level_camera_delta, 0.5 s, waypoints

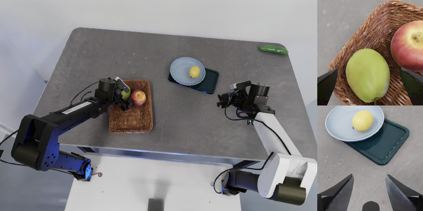R 313 712 439, -30 64 71, 95 10 31, 41. L -158 760 479, 25 69 68, 68 38 -63, 82. Camera 848, 2 88 47, 100 -2 0

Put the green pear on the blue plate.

R500500500500500500501 L498541525504501498497
